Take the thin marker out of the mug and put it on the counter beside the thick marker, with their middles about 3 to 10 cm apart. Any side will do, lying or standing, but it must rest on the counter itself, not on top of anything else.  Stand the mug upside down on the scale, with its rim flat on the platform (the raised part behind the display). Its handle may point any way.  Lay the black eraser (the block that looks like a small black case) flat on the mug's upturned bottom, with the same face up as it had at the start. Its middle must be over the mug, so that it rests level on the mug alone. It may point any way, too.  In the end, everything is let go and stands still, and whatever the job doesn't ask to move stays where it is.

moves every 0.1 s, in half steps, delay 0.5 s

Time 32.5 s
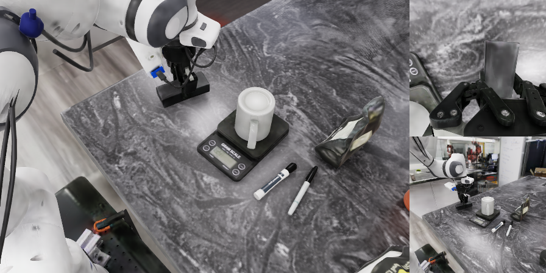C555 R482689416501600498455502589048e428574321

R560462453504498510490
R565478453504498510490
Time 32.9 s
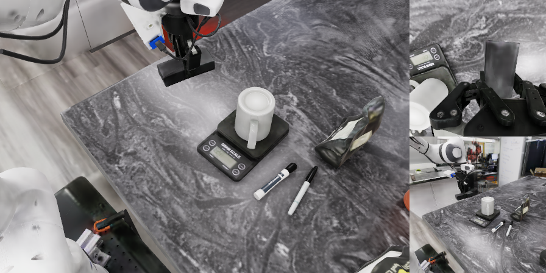C555 R485669413503600498456503590048e420574316

R574484452503496505490
R577486453501496506490
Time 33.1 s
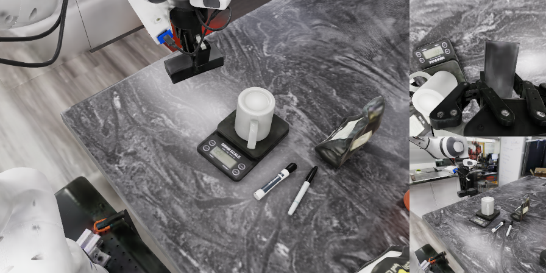C555 R490664410504600498455503589048e419574315

R577486453500496504490
R578490454500496504490
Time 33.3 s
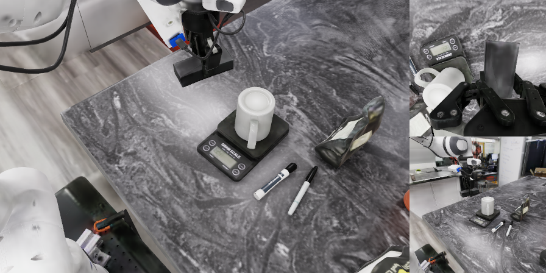C555 R496662406503600499456502590048e419574314

R574492459500494504490
R565496464500494504490
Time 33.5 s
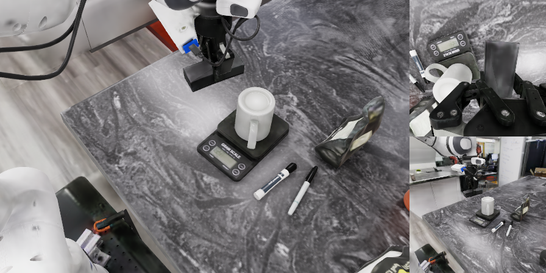C555 R501661401502600499456501590048e420574314

R555496471500494504490
R538498481500496504490
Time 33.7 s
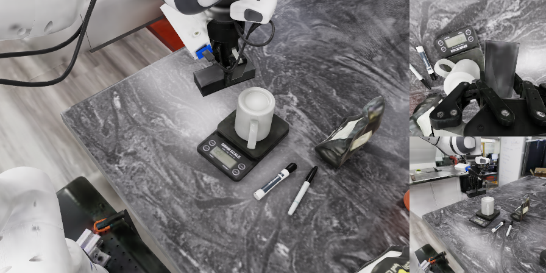C555 R507660397502600500456501590048e421574314

R525508491500496504490
R517516497500496504490
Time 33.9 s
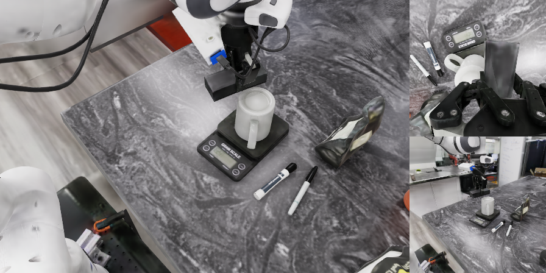C555 R513660393502600500456501590048e423573314

R512520497499494503490
R513520499
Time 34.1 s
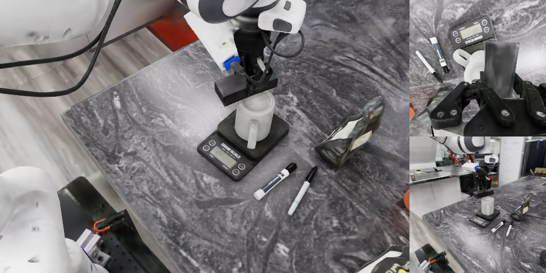C555 R517659390502600500456501590048e425573314

R513520499
R514522500
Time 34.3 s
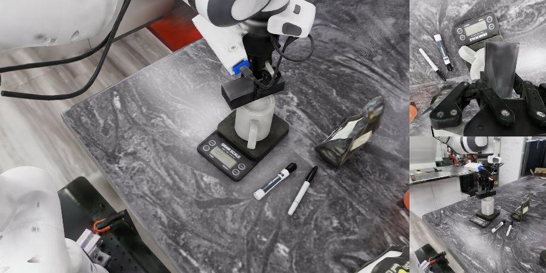C555 R520660388502600500456501590048e427573314

R516522499
R516522499
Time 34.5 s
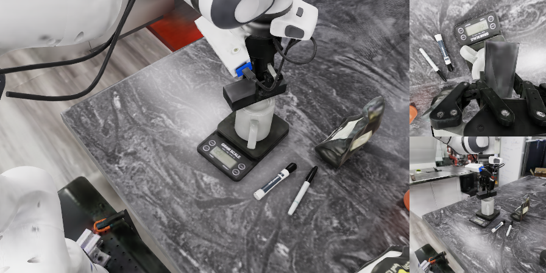C555 R521661388501600500456501590048e428573314

R513518499
R512512500
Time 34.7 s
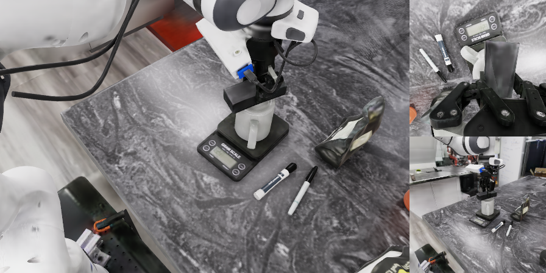C555 R521662388500600499456501590048e428573314

R510508501
R510508501
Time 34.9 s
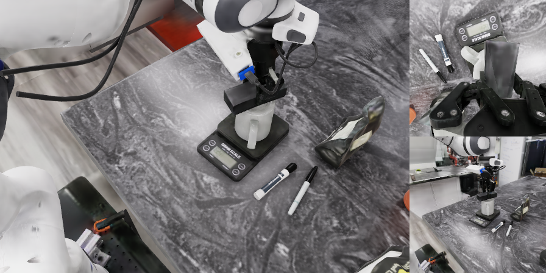C555 R521663387500600498456501590048e429573315

R510508501
R510508501
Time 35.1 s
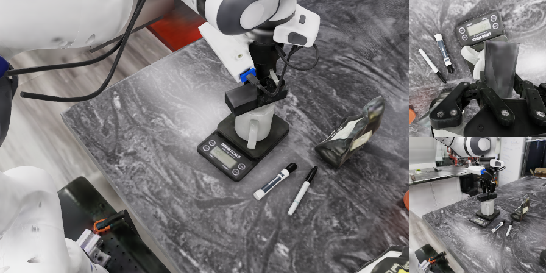C555 R522664387499600498456501590048e430573315

R507508500
R503508501
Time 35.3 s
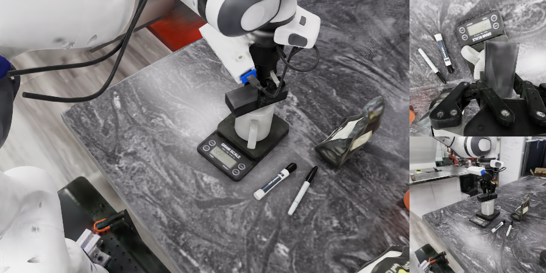C555 R522665387499600498456501590048e430573315

R501508502
R498506501
R498506501
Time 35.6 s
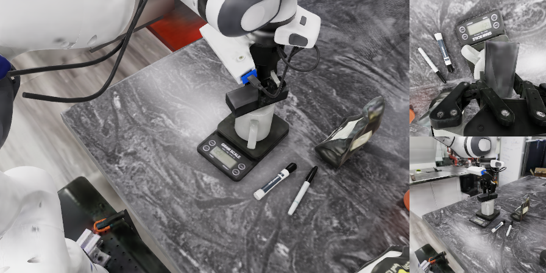C555 R522664387500600499455501589048e430573315

R498506501
R498506501
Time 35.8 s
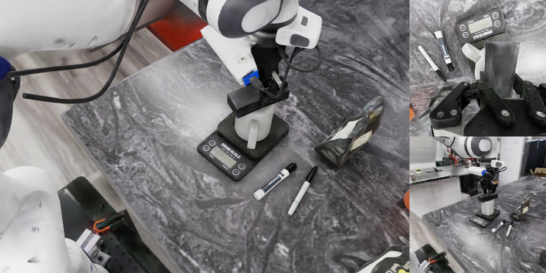C555 R523665387500600499454501589048e430573315

R497506502
R497506502
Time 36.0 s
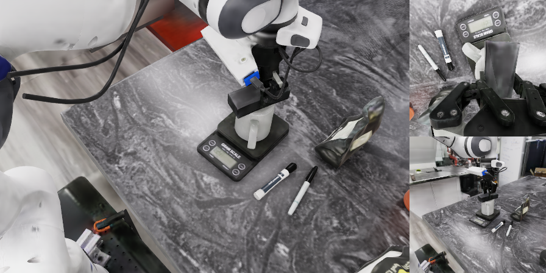C555 R523665387501600499454501589048e430573315

R497506502
R497506502
R497494502501502502529
R497480502501502502529
R497446502501502502529
R495412503501500502521
R493380504501500502512
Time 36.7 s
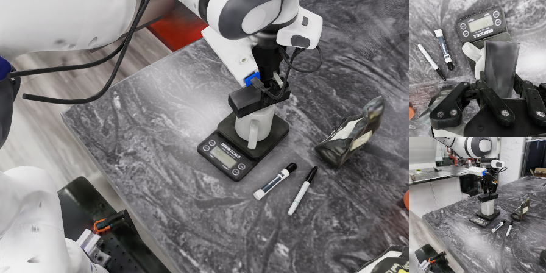C555 R524665387501600500454501589048e430573315

R489360505
R486386504
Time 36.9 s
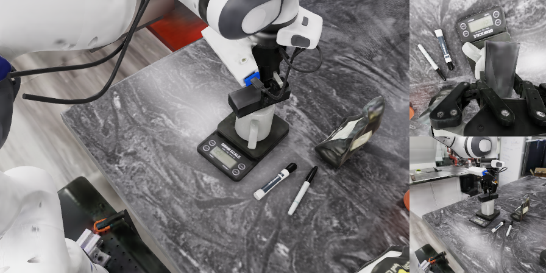C555 R524665387501600500454501589052e430573315

R483420503
R482454502
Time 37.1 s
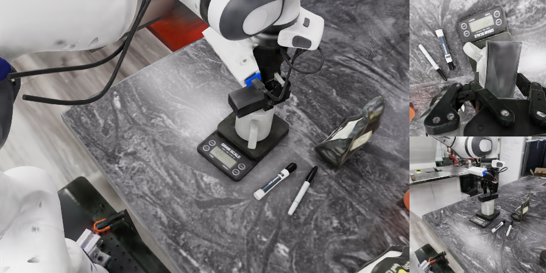C555 R524664387501600500454501589070e430573314

R482472502499500506500
R482474502499500506500
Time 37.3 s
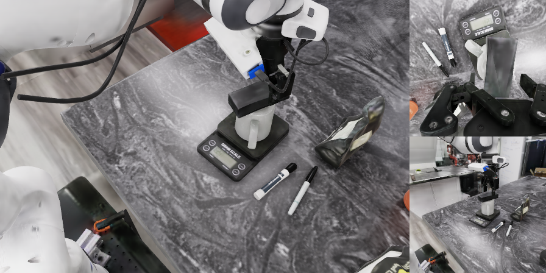C555 R525658387501600500454500589077e430573314

R483474503
R486476504
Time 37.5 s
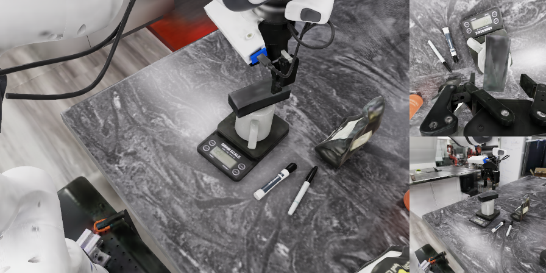C555 R525650387502600501454500589077e429573314

R489482505
R492490503
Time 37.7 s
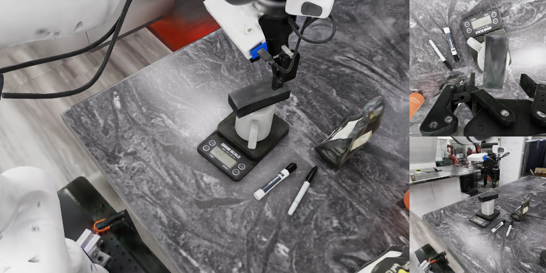C555 R525649387502600501454500589077e428573313

R496498500
hold
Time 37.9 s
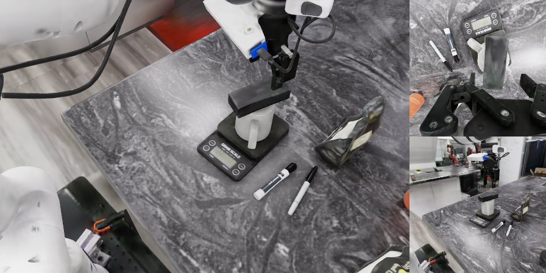C555 R525648387502600500454501589077e428573313

hold
hold
